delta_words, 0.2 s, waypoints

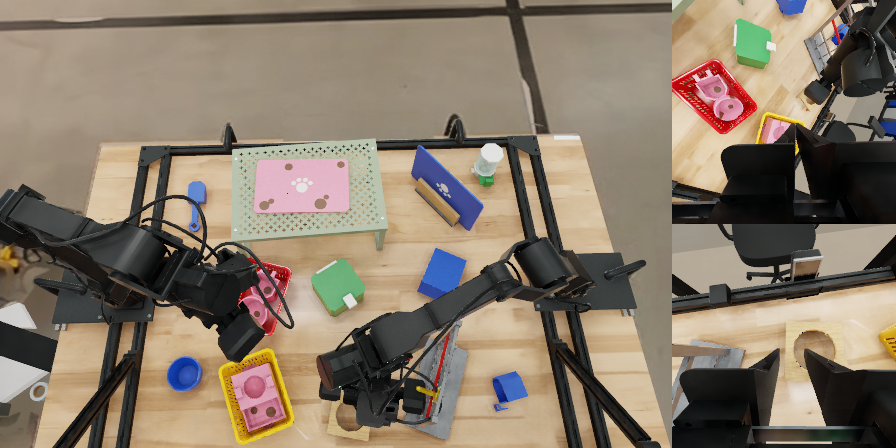R 47 964 62, -7 87 -49, -99 1 15, 27. L -156 776 181, 45 88 -15, 58 -42 -70, 0. Camera 1020, -1 90 43, 100 2 0

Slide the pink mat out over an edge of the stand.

R right 0 open 1 L right 44 down 7 away 53 tipnear 2 ccw 9 tipleft 4
